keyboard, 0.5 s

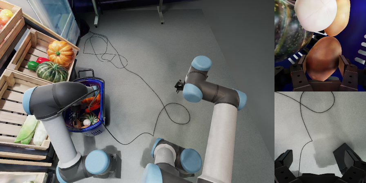R 270 733 431, 2 100 3, 75 1 -66, 85. L -521 1125 423, -7 71 -70, 14 -69 -71, 52. Camera 1362, -1 84 54, 100 2 0

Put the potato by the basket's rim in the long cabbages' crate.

L> d8 r21 w10 x40
